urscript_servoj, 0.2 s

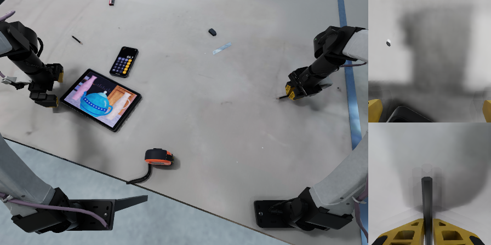R joints -14 124 92 -58 0 60, 396 -406 23, 0 1 -100, -96 -27 0, 6. L joints 18 129 100 -59 -9 -77, 409 471 23, -2 16 -99, 100 9 0, 94. Camera 69 2 561, 37 -1 -93, -1 -100 1
servoj([-0.2449, 2.1703, 1.6107, -1.0182, -0.0025, 1.0537]) # right
rq_move(238) # right
servoj([0.3176, 2.2527, 1.7432, -1.0263, -0.1504, -1.3436]) # left
rq_move(0) # left

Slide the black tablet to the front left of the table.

servoj([-0.2496, 2.1665, 1.5848, -1.0102, 0.0030, 1.0410]) # right
rq_move(255) # right
servoj([0.3442, 2.2839, 1.7635, -1.0238, -0.1546, -1.2881]) # left
